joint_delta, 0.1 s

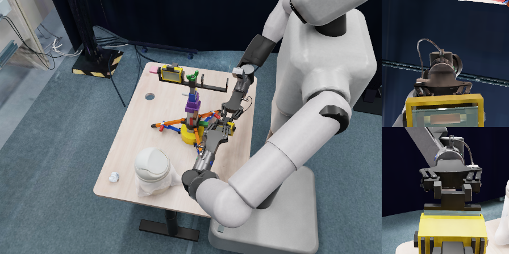R joints 13 60 -80 -93 46 -44 28, 212 -43 197, 20 98 -6, 96 -21 -17, 22. L joints -58 44 121 -80 103 50 55, 233 17 242, -19 -98 6, 97 -20 -14, 25. Camera 214 696 1121, 11 -59 -80, -98 -19 0

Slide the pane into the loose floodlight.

R500500500500500500500488 L518499485510506499504489
